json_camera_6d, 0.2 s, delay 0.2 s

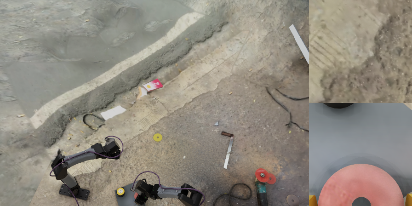R -99 601 1960, -47 34 81, 41 -73 54, 68. L -298 333 2030, 6 10 99, 99 12 -8, 92. Camera 1995, 0 -59 -81
{"right": {"position": [-0.099, 0.601, 1.960], "rotation": [-0.781, -0.589, -0.206, 0.409, -0.733, 0.543], "gripper": 0.068}, "left": {"position": [-0.298, 0.333, 2.030], "rotation": [0.128, -0.988, 0.089, 0.990, 0.121, -0.076], "gripper": 0.092}}

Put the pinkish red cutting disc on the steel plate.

{"right": {"position": [-0.122, 0.580, 1.950], "rotation": [-0.727, -0.617, -0.303, 0.403, -0.740, 0.539], "gripper": 0.027}, "left": {"position": [-0.298, 0.333, 2.030], "rotation": [0.129, -0.988, 0.089, 0.989, 0.122, -0.077], "gripper": 0.093}}
